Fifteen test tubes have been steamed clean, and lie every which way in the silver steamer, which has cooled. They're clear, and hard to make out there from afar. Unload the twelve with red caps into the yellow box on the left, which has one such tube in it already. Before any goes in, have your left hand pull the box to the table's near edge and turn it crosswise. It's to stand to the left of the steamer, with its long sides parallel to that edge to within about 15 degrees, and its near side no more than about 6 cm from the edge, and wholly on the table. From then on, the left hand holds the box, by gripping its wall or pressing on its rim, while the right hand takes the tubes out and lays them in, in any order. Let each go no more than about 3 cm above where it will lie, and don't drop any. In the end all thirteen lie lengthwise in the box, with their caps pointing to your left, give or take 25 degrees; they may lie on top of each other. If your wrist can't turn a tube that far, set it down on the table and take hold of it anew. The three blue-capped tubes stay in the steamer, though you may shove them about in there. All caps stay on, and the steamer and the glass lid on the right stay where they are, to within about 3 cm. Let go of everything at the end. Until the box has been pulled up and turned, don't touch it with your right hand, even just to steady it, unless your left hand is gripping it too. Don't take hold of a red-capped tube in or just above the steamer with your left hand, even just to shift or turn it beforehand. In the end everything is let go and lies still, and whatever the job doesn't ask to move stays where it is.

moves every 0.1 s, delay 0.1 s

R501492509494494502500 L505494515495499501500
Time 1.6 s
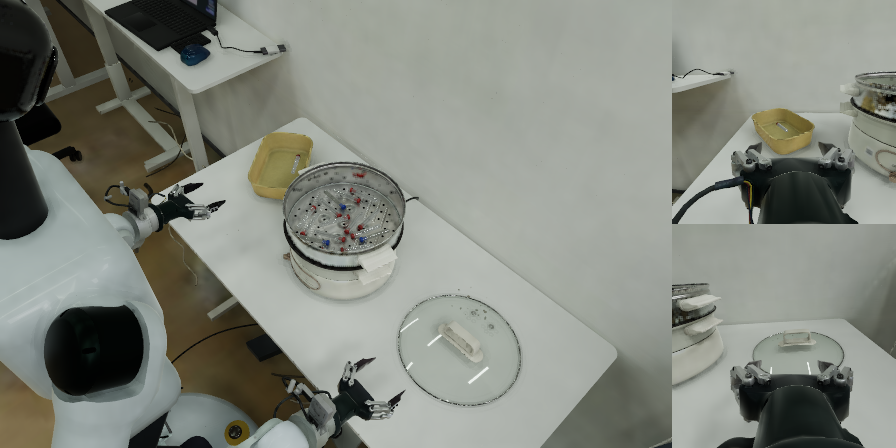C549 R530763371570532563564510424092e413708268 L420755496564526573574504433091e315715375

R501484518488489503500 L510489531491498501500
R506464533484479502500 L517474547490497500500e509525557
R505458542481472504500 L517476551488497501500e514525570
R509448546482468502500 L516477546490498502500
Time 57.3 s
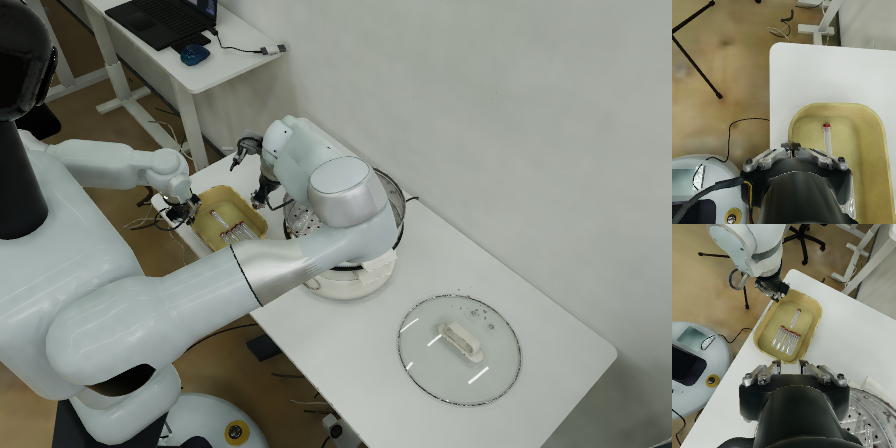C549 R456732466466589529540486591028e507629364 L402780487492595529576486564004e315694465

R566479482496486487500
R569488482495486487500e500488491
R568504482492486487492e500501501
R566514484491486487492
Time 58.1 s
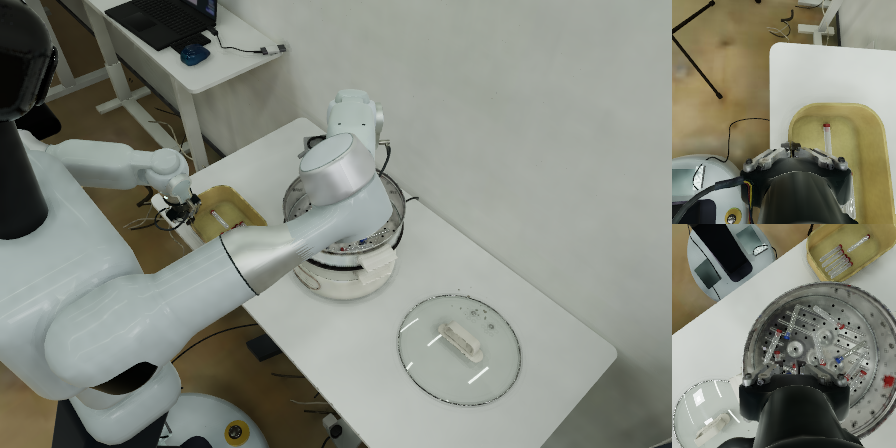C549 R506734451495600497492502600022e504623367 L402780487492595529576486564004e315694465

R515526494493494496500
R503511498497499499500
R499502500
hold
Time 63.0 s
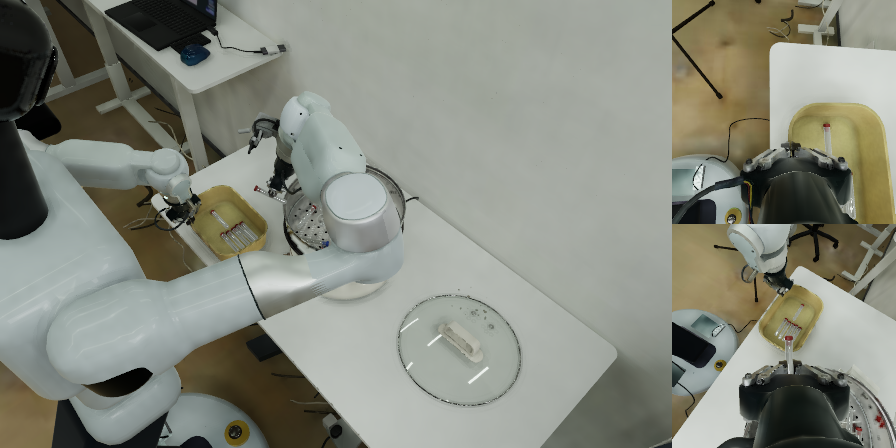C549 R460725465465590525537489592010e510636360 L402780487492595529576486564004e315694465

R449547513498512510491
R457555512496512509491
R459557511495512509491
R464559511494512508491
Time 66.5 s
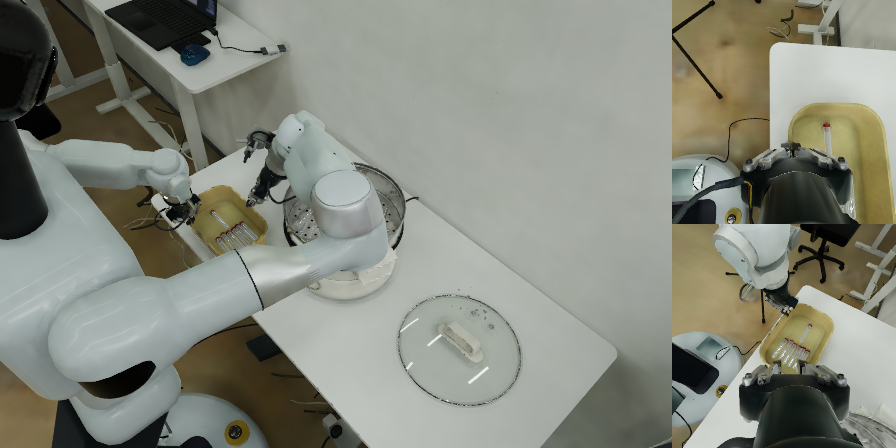C549 R451734469452585520530495595026e506641369 L402780487492595529576486564004e315694465

R563474495504486490500
R565480494504486488500
R568492493502485486500
R568500492501485486500
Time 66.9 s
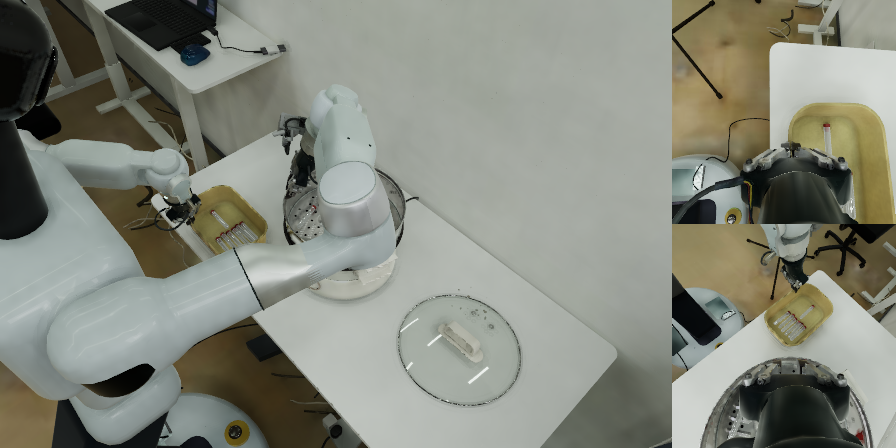C549 R475725466462591515506486599026e507634365 L402780487492595529576486564004e315694465

R567511494499485485493e497501507
R564518493498484484493
R558527494497483484495
R556533493495483483500
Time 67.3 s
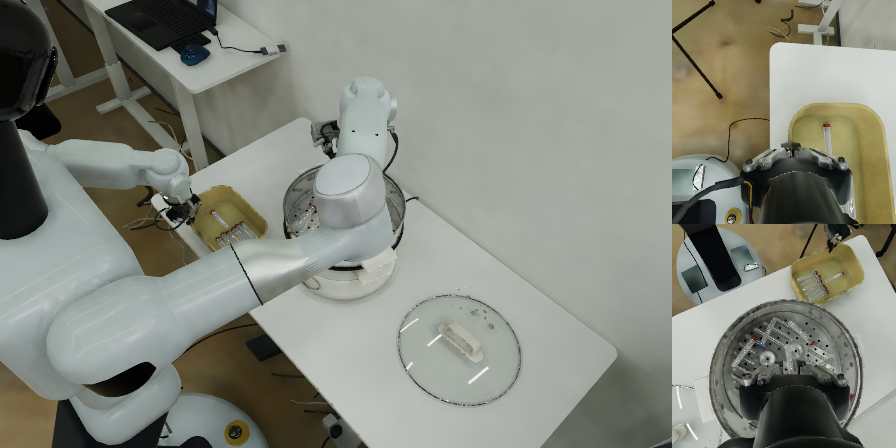C549 R501729464481598508478488597021e506634368 L402780487492595529576486564004e315694465

R544535494495485485500
R533535495495487488500
R517522496496493494500
R505510498
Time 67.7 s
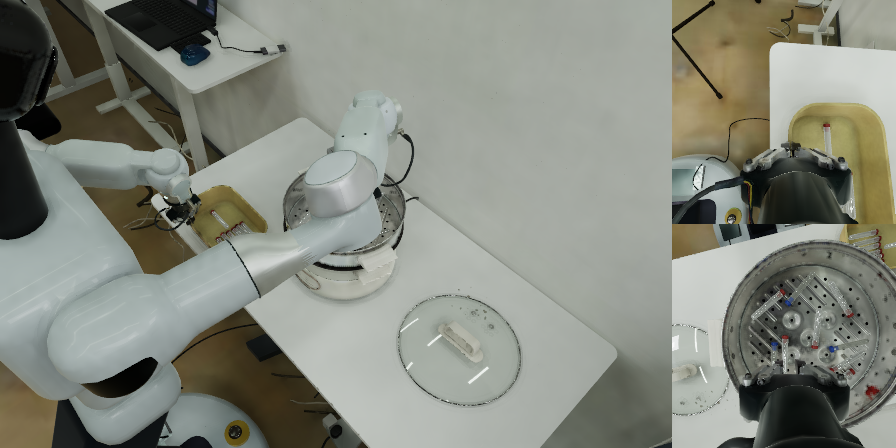C549 R517741462499600500458500591021e503637374 L402780487492595529576486564004e315694465

R501502499e501505499
R500502498e502505497
R499502499
R500502498
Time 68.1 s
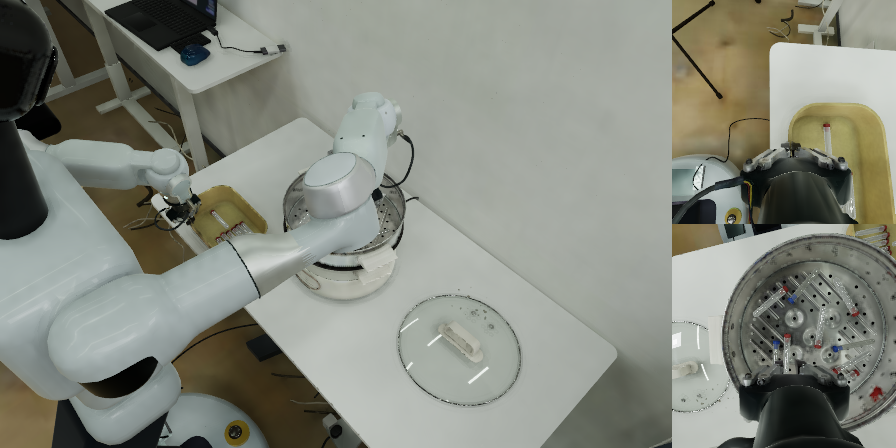C549 R518742462500600499457501590021e502639375 L402780487492595529576486564004e315694465

R501501499
hold
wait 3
R501512500
R501525500500502500500
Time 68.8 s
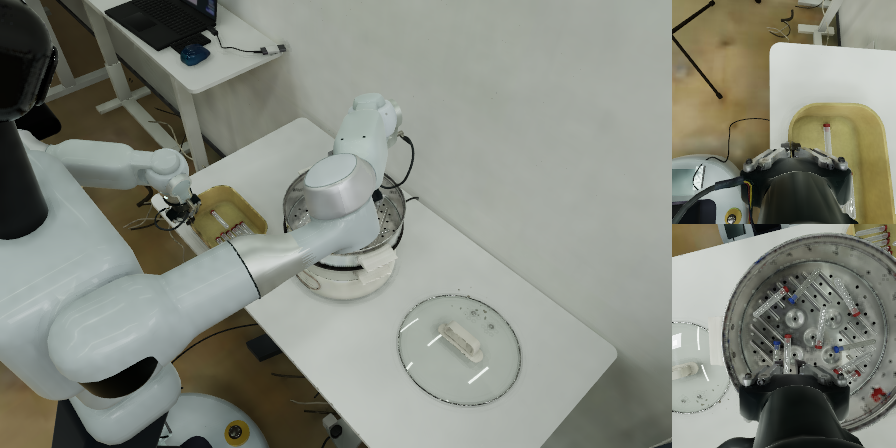C549 R518743462500600499457501590021e502640376 L402780487492595529576486564004e315694465

R499527499
R498522499
R499514500e501514499
R499511499e502513498
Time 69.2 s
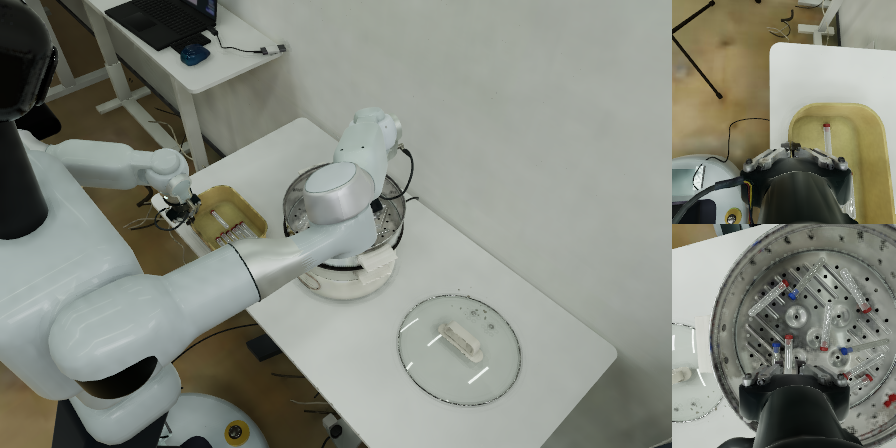C549 R519751461500600498459502591021e502645376 L402780487492595529576486564004e315694465

R497507501501500501494
R500504500501500500494
R500504498500500500495
R500503497
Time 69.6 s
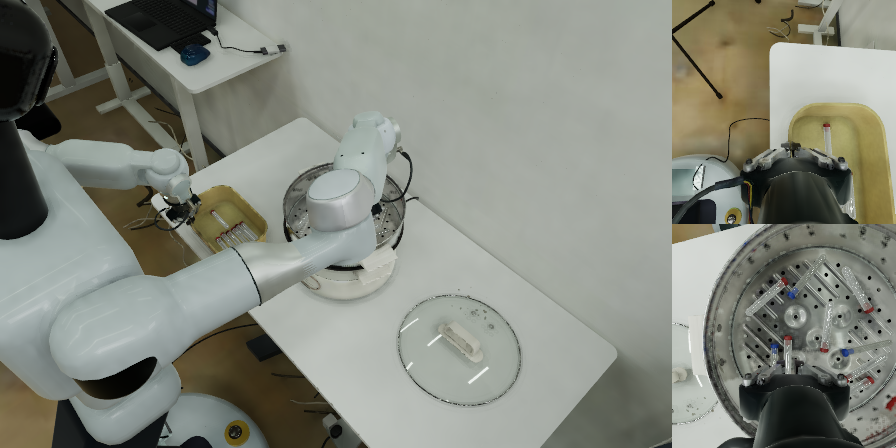C549 R518753462500600500458500591016e502648376 L402780487492595529576486564004e315694465

R500502497499500500486
R500501497499500500486
R500501498499500500492
R500501499500500500492
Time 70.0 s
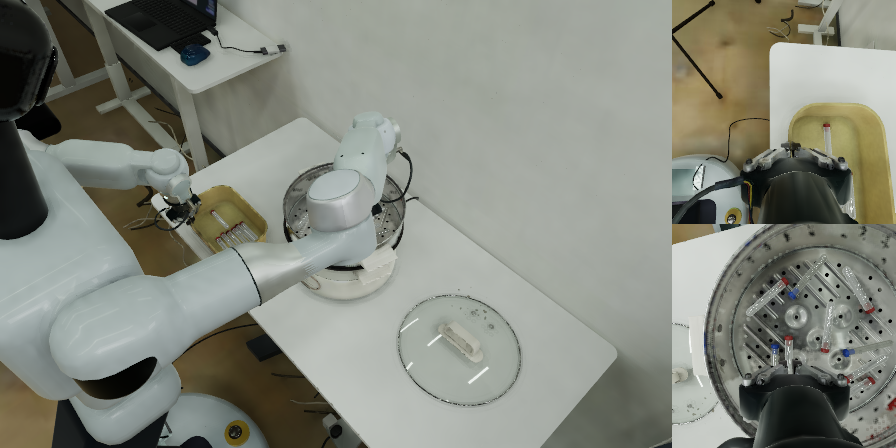C549 R518753462500600499459501591010e502648376 L402780487492595529576486564004e315694465

R500501499500500500492
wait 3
R491488501500501501492
R482474501501502501492
R467462506506509504492
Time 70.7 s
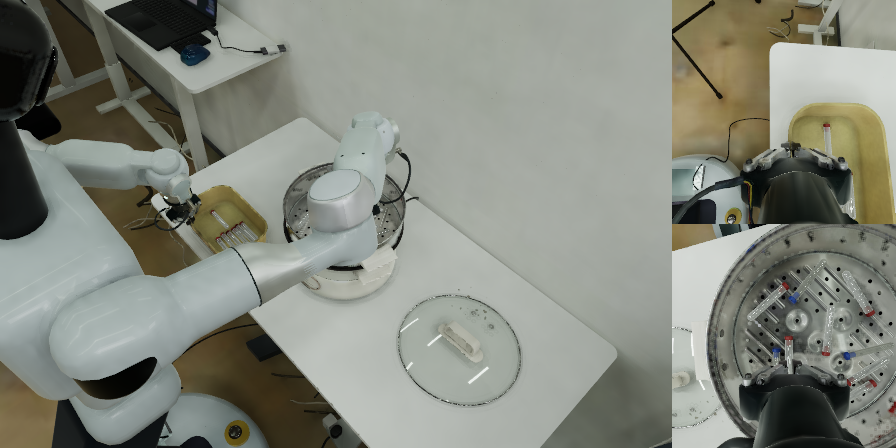C549 R516752461499600498460501592010e503646374 L402780487492595529576486564004e315694465

R457458509510515508492
R448460507510518510492
R444461508510519511492
R439464509509518512492
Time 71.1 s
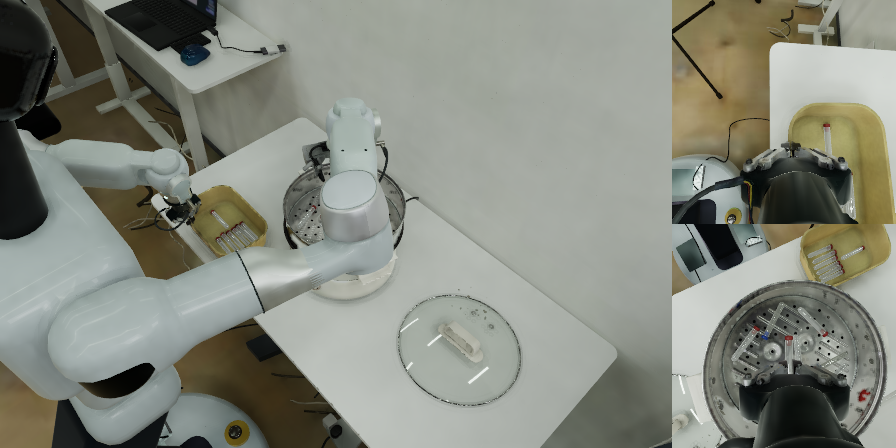C549 R498738463489599511484487598010e508640366 L402780487492595529576486564004e315694465

R438466508508518512492e509504481
R435472509506518512492e506511488
R431477510506518513492
R431493511504517512492
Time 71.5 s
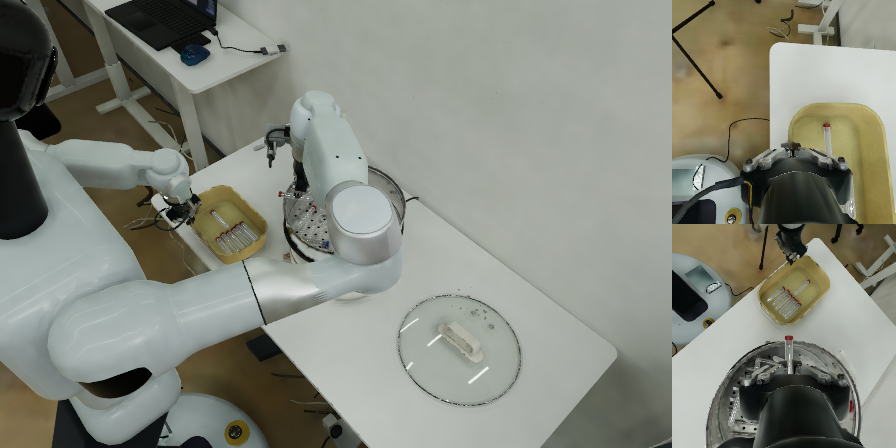C549 R474726467478594526516478596010e511642360 L402780487492595529576486564004e315694465

R432504511502516512492
R439527512500516512492
R446542514499516512492
R457556512497517512492
